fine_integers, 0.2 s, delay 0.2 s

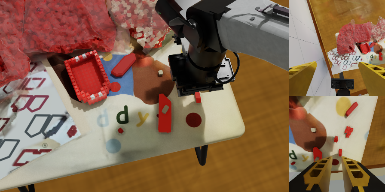R 297 -101 42, 2 0 -100, 17 -99 1, 20. L 273 359 315, 48 2 -87, 2 -100 -1, 94. Camera -2 4 703, 39 -1 -92, -1 -100 1
29663,-10056,4222,31239,2675,242,2005,27297,35877,31466,-30230,-314,-7807,9400

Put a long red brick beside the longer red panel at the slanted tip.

29647,-10732,2912,31338,1840,39,1960,27299,35876,31480,-30228,-313,-7814,9400
